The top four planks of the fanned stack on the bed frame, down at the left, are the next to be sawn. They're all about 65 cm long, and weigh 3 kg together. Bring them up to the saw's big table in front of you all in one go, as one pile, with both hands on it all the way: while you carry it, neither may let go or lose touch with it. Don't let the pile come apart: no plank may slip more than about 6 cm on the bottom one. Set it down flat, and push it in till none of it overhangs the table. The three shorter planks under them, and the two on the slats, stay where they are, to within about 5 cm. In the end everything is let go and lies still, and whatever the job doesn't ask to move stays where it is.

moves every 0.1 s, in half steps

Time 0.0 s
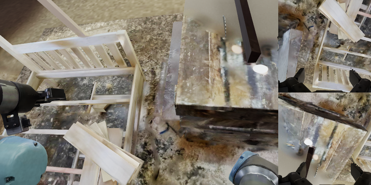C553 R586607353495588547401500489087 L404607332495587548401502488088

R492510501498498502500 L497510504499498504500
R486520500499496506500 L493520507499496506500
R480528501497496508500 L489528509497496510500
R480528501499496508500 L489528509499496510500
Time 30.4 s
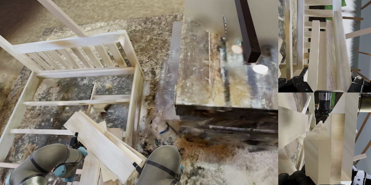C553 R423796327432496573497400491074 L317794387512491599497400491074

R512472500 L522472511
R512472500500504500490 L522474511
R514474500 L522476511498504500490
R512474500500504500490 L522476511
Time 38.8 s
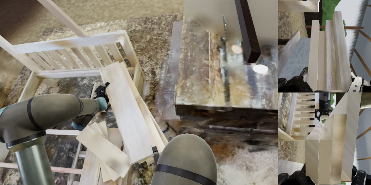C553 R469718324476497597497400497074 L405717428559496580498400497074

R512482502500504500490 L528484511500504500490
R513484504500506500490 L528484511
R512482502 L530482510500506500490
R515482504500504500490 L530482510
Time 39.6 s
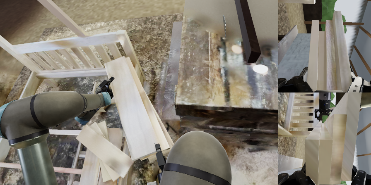C553 R474713325481497598497400497074 L415711432563496578498400497075

R513484506500504502490 L528486511498504500490
R515482506498504500490 L528484511498504500490
R513482506498506500490 L530484512
R515484506 L532484510500506500490
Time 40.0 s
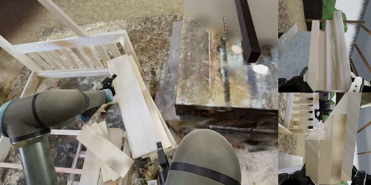C553 R476710326483498599498400498074 L419709434564497576498400498075

R515486506500504500490 L532484512
R515484506500504500490 L530484510500506502490
R515484504 L530484510
R515484506500504502490 L530484510500504500490
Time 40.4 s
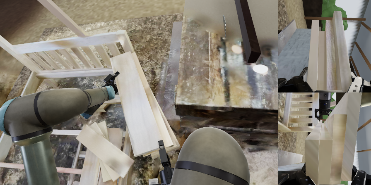C553 R478707327485498599498400498074 L424706436566497575498400498075

R515486506 L530486510500504500490
R515486506500504500490 L530486512
R515484506 L532486512498504500490
R515484506500504500490 L532486512500504500490
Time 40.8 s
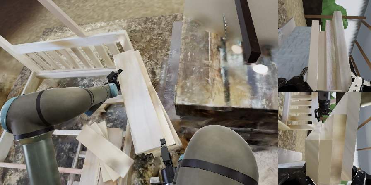C553 R481705328487498599498400498074 L429704439568497574498400498075

R515486508500504500490 L532484512500506500490
R515486508 L530486510
R517486508500504500490 L530484512500504500490
R517486506500504500490 L530486510500504500490
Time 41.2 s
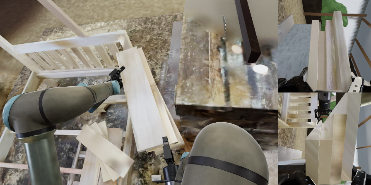C553 R484702329489498599498400498074 L434702441569497572498400498075

R515486506 L530486512
R515488508500504500490 L530488512498504500490
R517488510500504502490 L530488512498504500490
R515488508 L532488512
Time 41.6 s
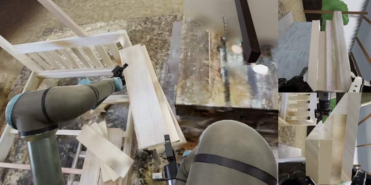C553 R486700330492498600498400498074 L439700443571498571498400499074

R519488508500504500490 L532488510500504500490
R515486508 L532488512
R515486508500504500490 L532488512500506500490
R517488508 L532490510
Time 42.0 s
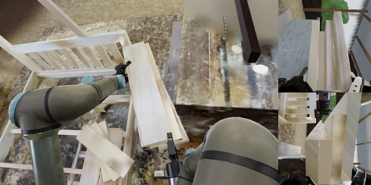C553 R489698332494498600498400498074 L445697445572498569498400498074

R515490508498504500490 L530490510
R519492510 L530496510498504500490
R517490510500504500490 L532494512
R519490510 L534494512500506500490
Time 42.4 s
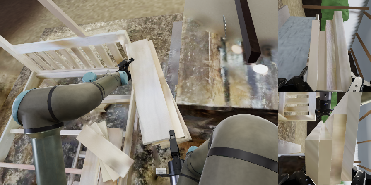C553 R492697333496499600498400499074 L450695448574498567499400498075

R517490508500504500490 L532498512
R517490510 L532498512
R517490510500504502490 L530498512498504502490
R517492510 L530496512
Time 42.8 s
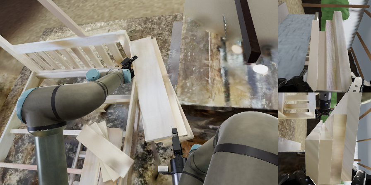C553 R495695335498499600499400499074 L455694450575498566499400498075

R517492510500504502490 L530498512
R519492510 L530500510498502500490
R519492510498504500490 L532500512
R519492510 L534500512498504500490
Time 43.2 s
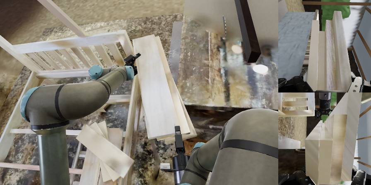C553 R498694336499499600499400499074 L460693452576499565499400499075

R517494510 L532500512
R520494512500502500490 L532500512500504500490
R519494510500504500490 L532500512500504500490
R519494510 L532500512
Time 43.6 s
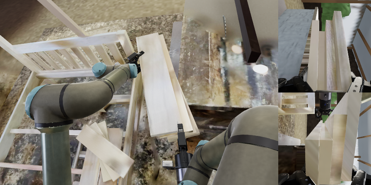C553 R502693338501499600499400499074 L466692455577499563499400499075

R519494510 L532500512498504500490
R520496512500502500490 L530502512
R520496512 L532502512498504500490
R520496512500504500490 L530504512
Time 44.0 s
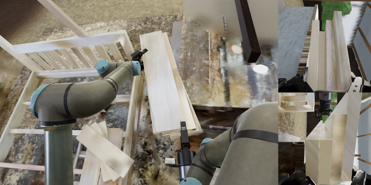C553 R505692340503499600499400499074 L471691457578499562500400499075

R520496512 L532504512
R520496512 L532504512500504500490
R522496511500504500490 L534504512
R520496512 L532502512
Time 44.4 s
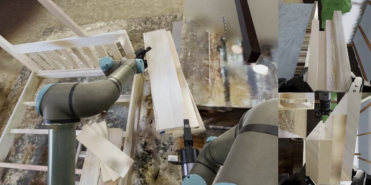C553 R509691342505499600499400500074 L477691460579499561499400499075

R520498512 L532504512498504500490
R520500512 L532506512
R520500512500502502490 L532508512
R522500511 L532508512
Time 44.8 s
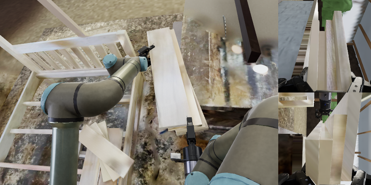C553 R512691344505499600499400500074 L481691462580499560500400499075

R522500513500504500490 L532506514498504500490
R522500513 L532506512
R520498514 L532506512
R522500511500502500490 L530508510
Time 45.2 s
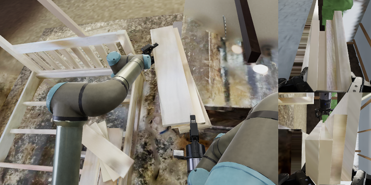C553 R516692346507500600499400500074 L486691464581500559500400500075

R520502512 L534508512500504500490
R520504512500502502490 L532510512
R522504513 L532512512
R522506513500504502490 L530512512
